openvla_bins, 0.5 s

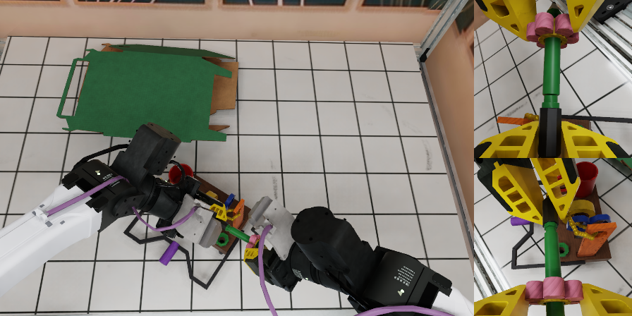R 35 140 663, -65 -5 76, 57 -70 44, 34. L -33 110 700, 76 40 51, -43 90 -6, 14. Camera 859, 5 -44 -90

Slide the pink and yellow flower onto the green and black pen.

147 138 134 121 149 122 64 127 128 130 128 125 129 0
